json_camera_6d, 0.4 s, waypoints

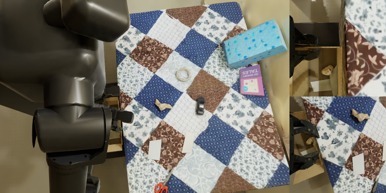R -118 139 1071, 27 31 91, -18 95 -27, 48. L -236 35 1252, 9 26 96, 12 95 -27, 3. Camera 1120, 0 -28 -96
{"right": {"position": [-0.118, 0.139, 1.071], "rotation": [0.947, 0.090, -0.310, -0.179, 0.946, -0.272], "gripper": 0.048}, "left": {"position": [-0.236, 0.035, 1.252], "rotation": [0.988, -0.141, -0.059, 0.120, 0.954, -0.274], "gripper": 0.003}}

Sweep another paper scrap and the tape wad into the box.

{"right": {"position": [-0.116, 0.138, 1.062], "rotation": [0.947, 0.086, -0.308, -0.175, 0.946, -0.274], "gripper": 0.048}, "left": {"position": [-0.236, 0.035, 1.252], "rotation": [0.989, -0.139, -0.059, 0.118, 0.954, -0.274], "gripper": 0.000}}
